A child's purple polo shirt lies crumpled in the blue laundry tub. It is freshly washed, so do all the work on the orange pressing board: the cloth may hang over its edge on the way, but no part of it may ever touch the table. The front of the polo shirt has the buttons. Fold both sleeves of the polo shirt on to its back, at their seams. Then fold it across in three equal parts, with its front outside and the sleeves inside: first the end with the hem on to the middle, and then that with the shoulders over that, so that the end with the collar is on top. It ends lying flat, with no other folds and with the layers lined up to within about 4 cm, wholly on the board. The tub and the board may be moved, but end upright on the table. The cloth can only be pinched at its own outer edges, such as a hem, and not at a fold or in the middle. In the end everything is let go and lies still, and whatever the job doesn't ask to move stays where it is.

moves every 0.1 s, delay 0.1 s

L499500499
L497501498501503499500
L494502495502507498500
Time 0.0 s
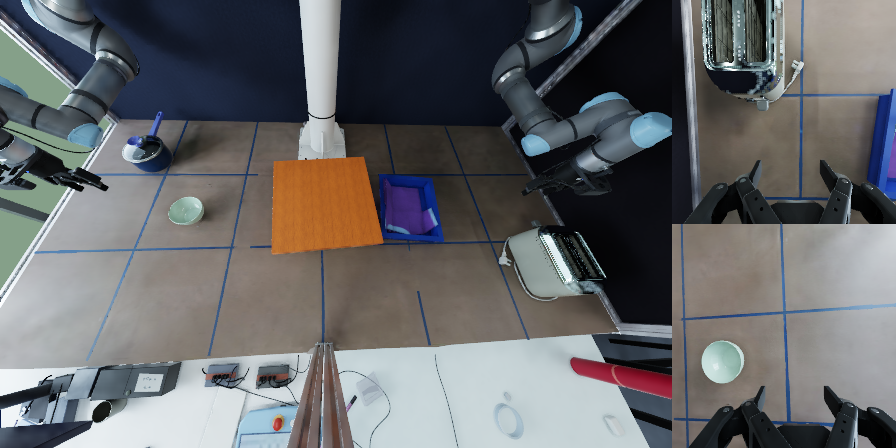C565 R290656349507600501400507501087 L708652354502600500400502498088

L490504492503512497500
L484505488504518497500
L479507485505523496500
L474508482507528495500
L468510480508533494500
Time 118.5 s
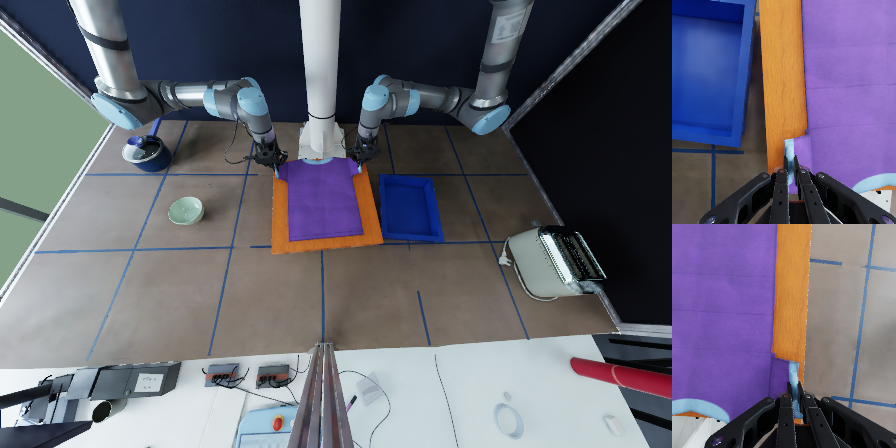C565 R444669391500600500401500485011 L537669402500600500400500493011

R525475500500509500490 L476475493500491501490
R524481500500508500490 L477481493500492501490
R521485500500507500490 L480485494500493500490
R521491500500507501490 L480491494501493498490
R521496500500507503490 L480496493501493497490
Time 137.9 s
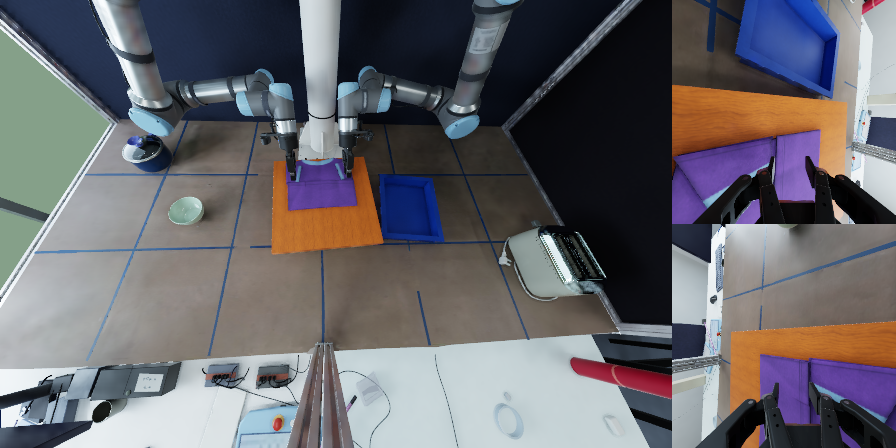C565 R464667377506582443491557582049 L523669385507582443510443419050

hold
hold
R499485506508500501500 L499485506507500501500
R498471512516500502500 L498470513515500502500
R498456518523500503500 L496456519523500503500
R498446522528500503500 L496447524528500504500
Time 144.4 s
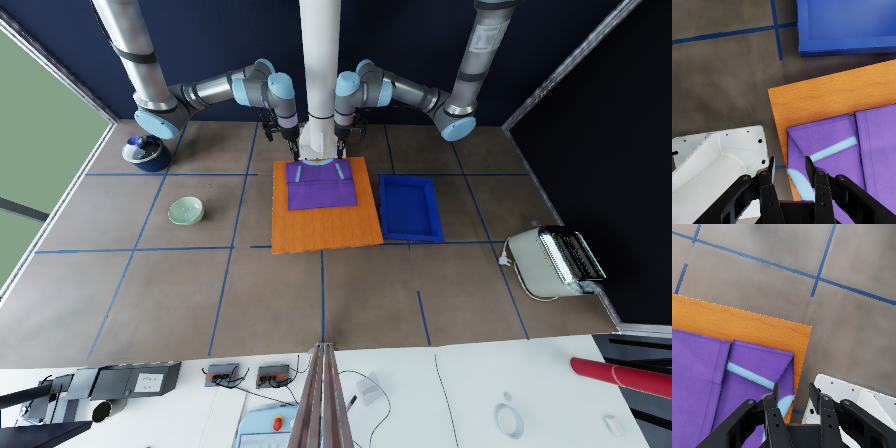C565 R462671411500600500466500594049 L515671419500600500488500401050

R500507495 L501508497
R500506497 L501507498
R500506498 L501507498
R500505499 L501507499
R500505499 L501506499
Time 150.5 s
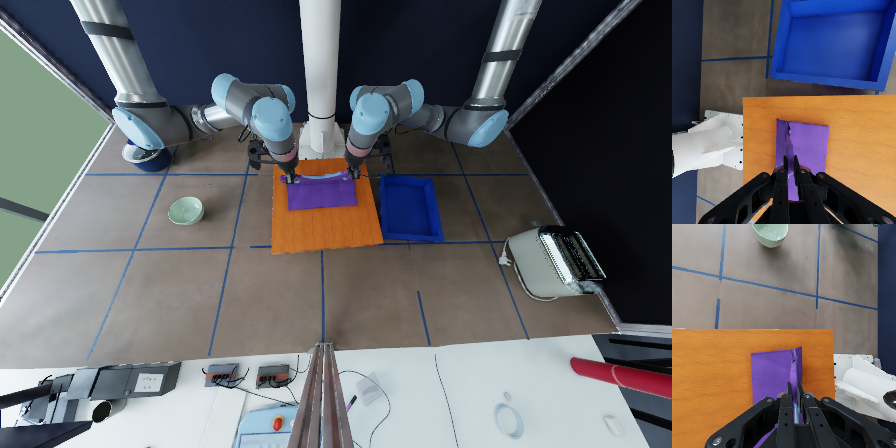C565 R468644363496596529492471595011 L522645371497596529512529405012

R503511486507502501490 L501510486507498501490
R503513487508502501490 L501511486508498501490
R503515486508502502490 L501514486508498501490
R503516485509502502490 L501515485509498501490
R502517485509502502490 L501516485509498501490
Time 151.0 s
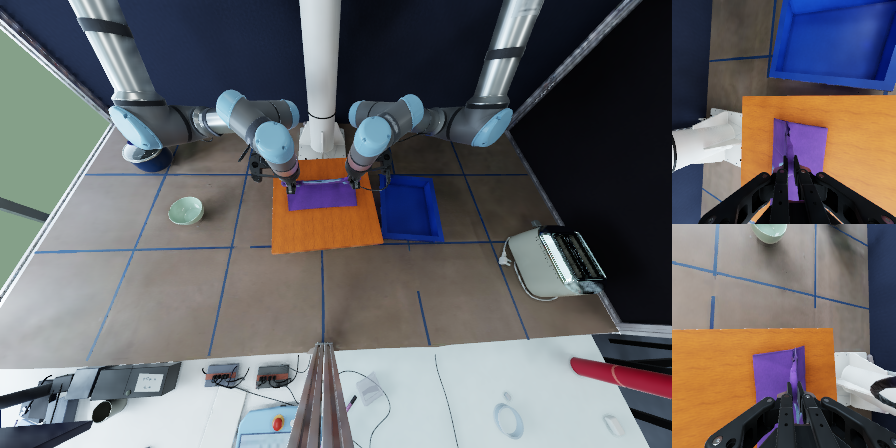C565 R468648358495593537495463593011 L523649366496593537514537408012

R502517485509502502490 L501516485509498501490
R502518485509502502490 L501517485509498501490
R502518486509502502490 L501518486509498501490
R502519486508502502490 L501519486508498500490
R502520487508502502490 L501519487508498500490
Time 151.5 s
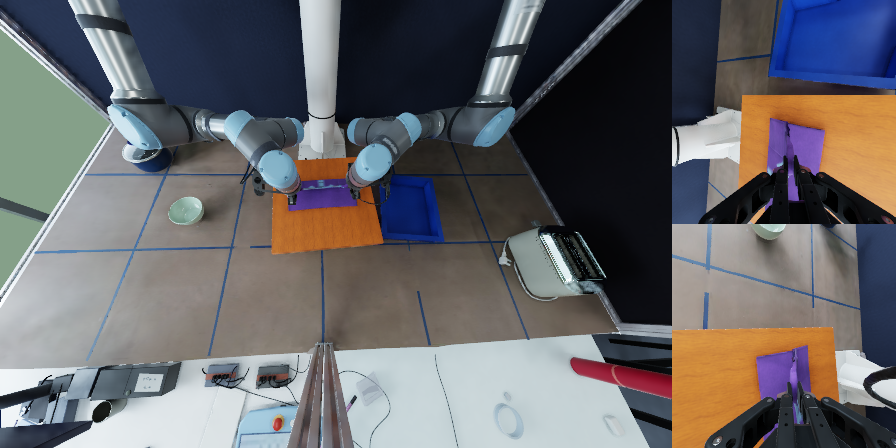C565 R469654354494589545497454589011 L523654362495589545516545412012

R503520487508502502490 L500519487508498500490
R502516490506502502490 L500515490506499500490
R502516490506501502490 L500516490506499501490
R502517491505501502490 L500517491506499501490
R502519491505501502490 L500518490506499501490
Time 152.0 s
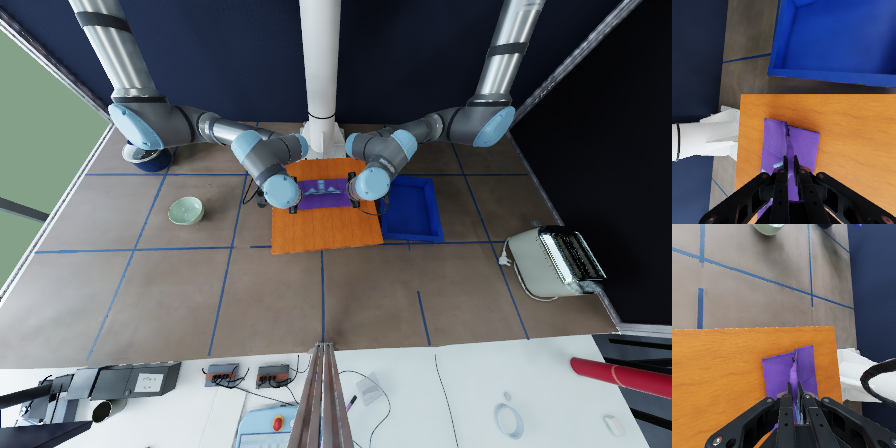C565 R469659350493585552500448585011 L524660358494585552518552416012

R502520491506501501490 L500520490506499501490
R502517492505501501490 L500516492504499500490
R502512494503501500538 L500511494503499500539
R501507496502501500538 L499506496501499500539
R501503498501500500538 L499502498501500500539
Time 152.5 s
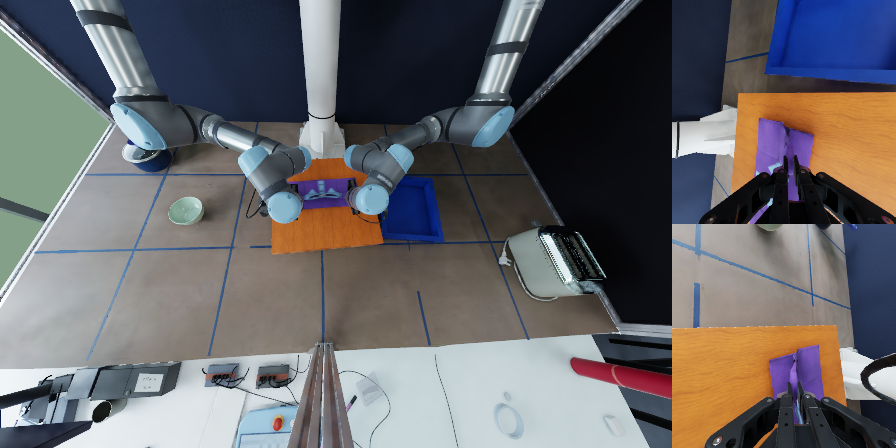C565 R469665348493582557502443582011 L524665356494582556519556420012

R501501499500500500538 L499500498500500501539
R501500499500500500527 L499499499500500501532
R501500499500500500512 L499499499500500501518
hold
hold
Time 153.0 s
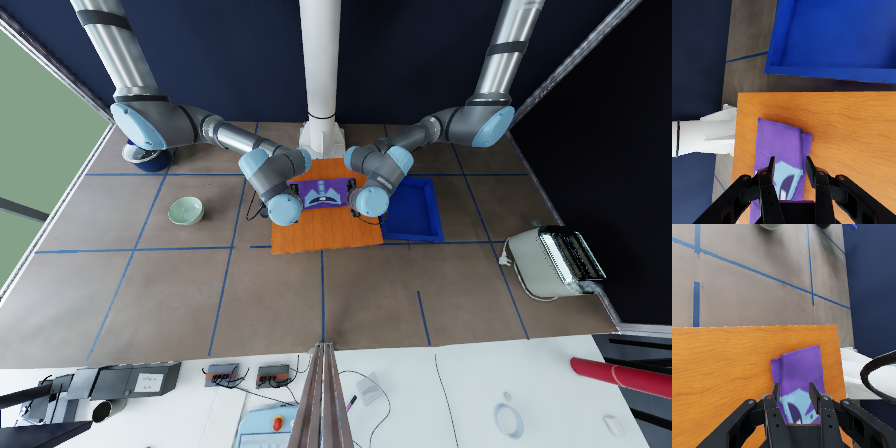C565 R469665348493582557502443582049 L524665356493582557518557420051

hold
hold
hold
hold
hold
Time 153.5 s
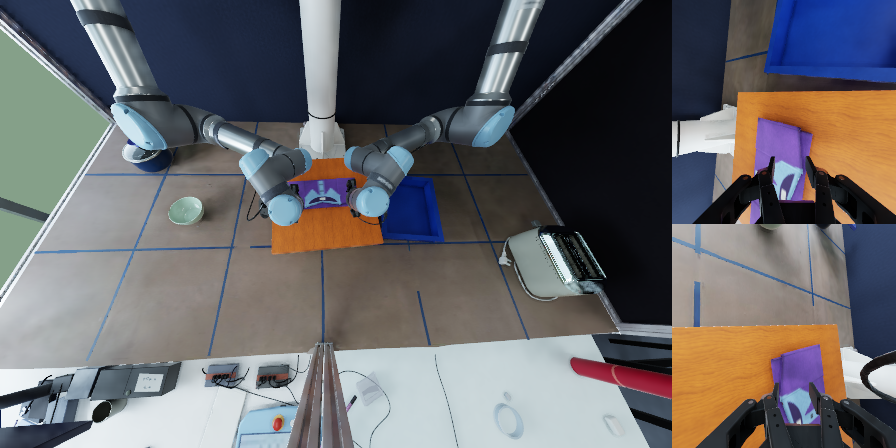C565 R470665348493582557502443582049 L524665355493582557518557420051

hold
R501483493492500499500 L501483493492500498500
R502465485484500498500 L502466485484500497500
R495447479477500497538 L511447480477500496537
R487434476472500496538 L519434477472500496537
R471429483471500496538 L532428485471500496537
R458427490472500496537 L543426493472500496537
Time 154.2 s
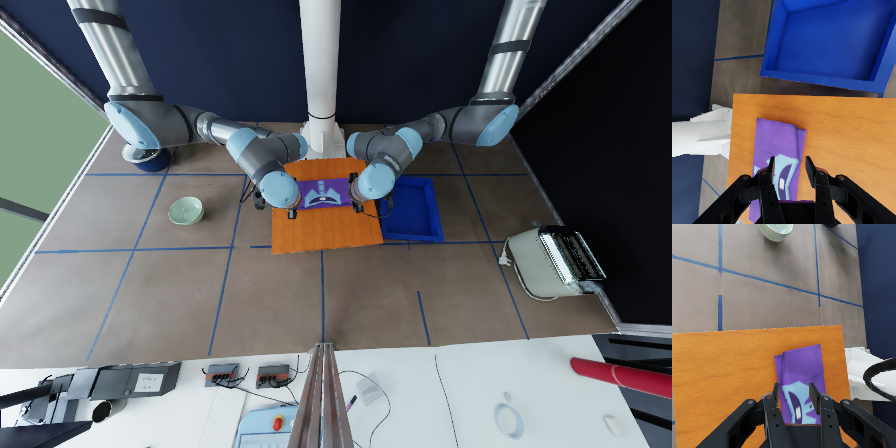C565 R469654343494590543500457590057 L526655351495590542519543412055

R447427500475501497523 L551426504475500497528
R456445504482501498508 L542444506482500498514
R452445509485501498500 L545445512484499498500
R449444512488500498500 L547444515488499498500
R444439514489500499500 L551439519489499498500
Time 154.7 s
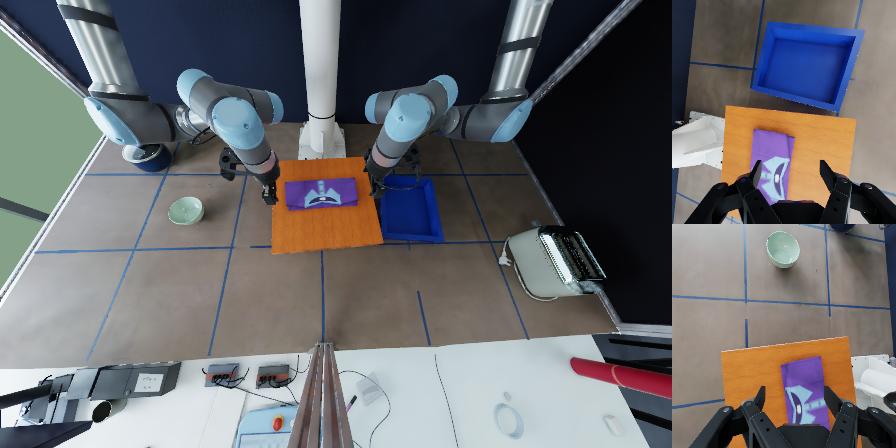C565 R456634342497598520500480598087 L538635351498598520520520404087

R455452512492500499500 L541451515492500499500
R468466509495500500500 L529466511495500499500
R481481506 L517480507
R490491503 L509490504
R494496502 L505495502
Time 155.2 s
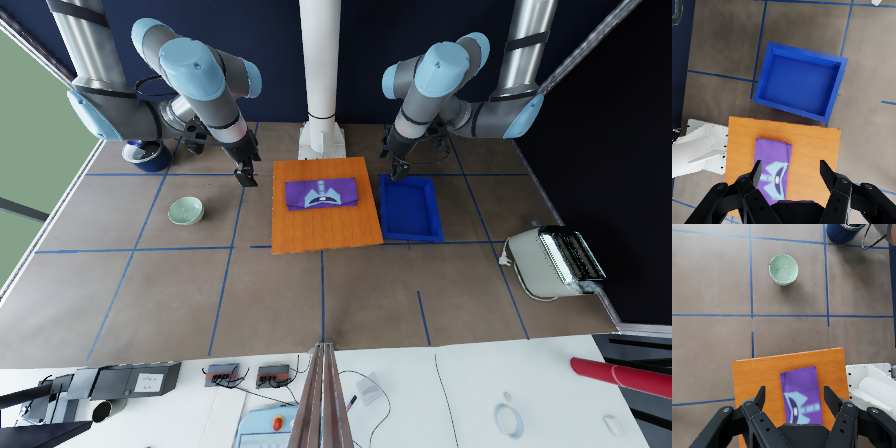C565 R445621345498599512499488599087 L549622355499599512520512403087

R497499501 L503498501
R498500501
hold
hold
hold
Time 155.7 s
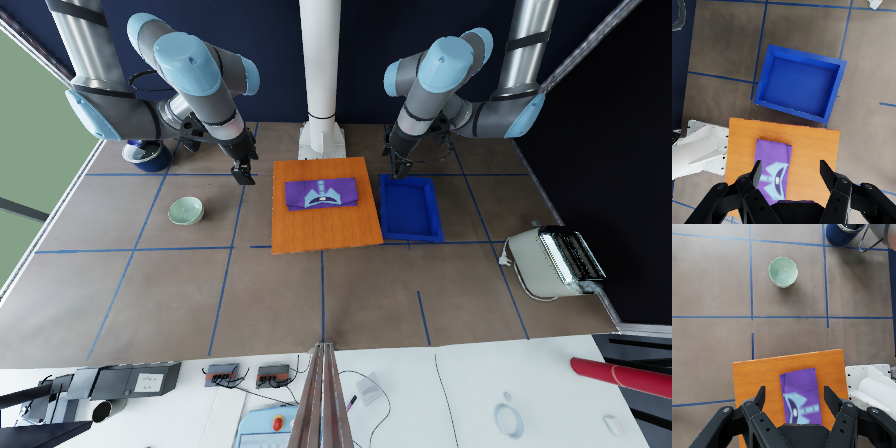C565 R443620346498599512500488599087 L550621355499599512521512403087

hold
hold
hold
hold
hold
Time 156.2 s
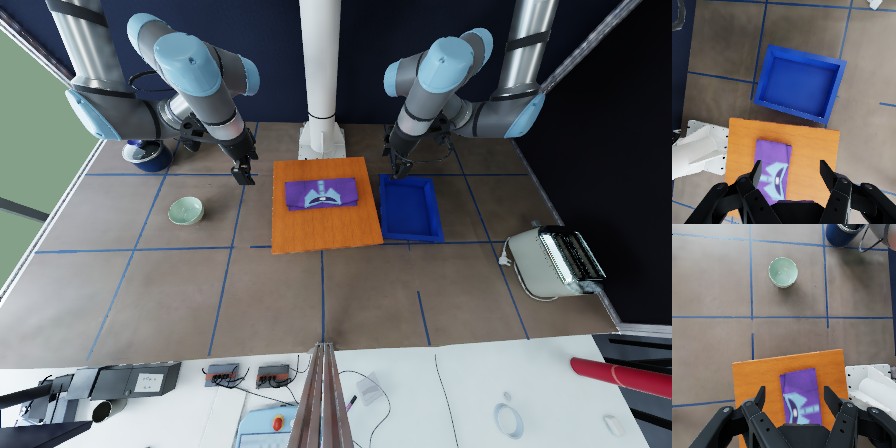C565 R443620346498599512500488599087 L550621355499599512521512403087

hold
hold
hold
hold
hold
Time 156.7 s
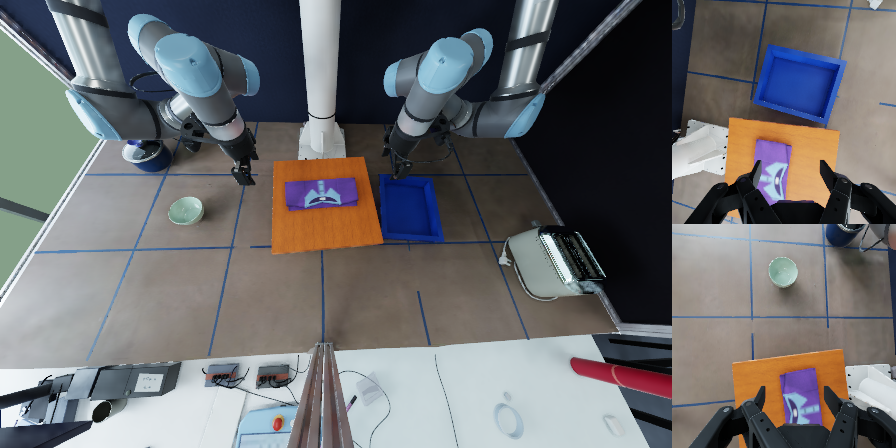C565 R444621346498599512500488599087 L550621355499599512521512403087

done
